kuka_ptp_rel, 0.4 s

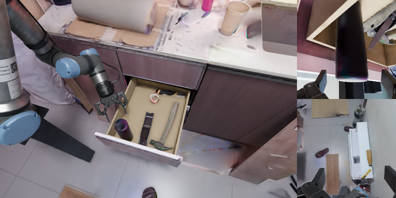R joints -50 -66 -48 -135 72 36, 264 -330 1011, 47 -1 -88, -1 -100 0, 88. L joints -12 -123 -142 -41 49 -43, 351 431 206, 55 -57 -62, 72 69 0, 81. Camera 610 197 898, -19 46 -87, 95 30 -5

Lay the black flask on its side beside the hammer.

L: PTP_REL {A1 -1.24, A2 -2.03, A3 -0.18, A4 3.22, A5 -0.64, A6 -1.39}
L: GRIP(81.4)
